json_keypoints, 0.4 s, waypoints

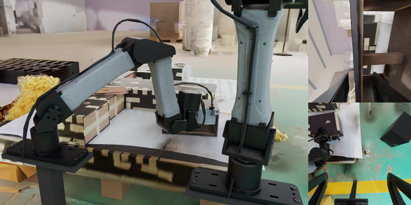R 272 -277 418, 47 0 -88, -1 -100 -1, 98. L 483 -36 104, 98 16 -8, -8 -1 -100, 40. Camera -474 -203 430, 91 30 -30, 31 -95 0
{"right": {"points": [215.7, -277.6, 523.8, 272.0, -218.1, 418.1, 271.2, -336.3, 417.2]}, "left": {"points": [365.0, -54.2, 114.0, 480.7, -35.8, 74.4, 485.6, -35.3, 133.8]}}

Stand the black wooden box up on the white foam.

{"left": {"points": [365.3, -55.9, 114.9, 482.2, -35.6, 94.2, 484.0, -35.5, 114.1]}}
